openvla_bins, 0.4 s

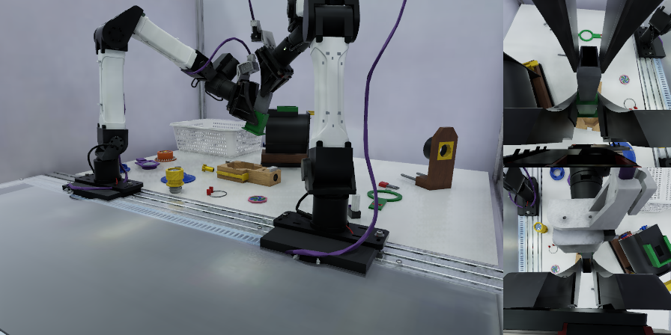R 38 -217 1011, -66 53 53, 51 -21 84, 21. L 18 -140 1039, 81 46 -36, -47 16 -87, 33. Camera 284, 0 -97 -23

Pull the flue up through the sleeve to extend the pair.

129 128 129 129 128 126 1 128 127 128 127 128 127 202
